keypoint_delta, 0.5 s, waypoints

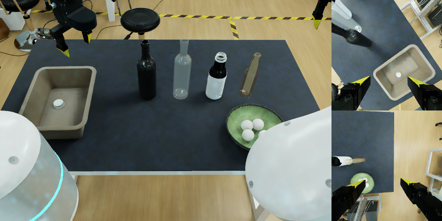R 500 457 736, 0 100 0, 100 0 0, 81. L -271 518 707, -6 100 6, -56 2 -83, 81. Camera 789, 1 75 66, 100 -1 0

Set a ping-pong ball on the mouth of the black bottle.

R500500500495500500504500500 L460518486518500478509503494
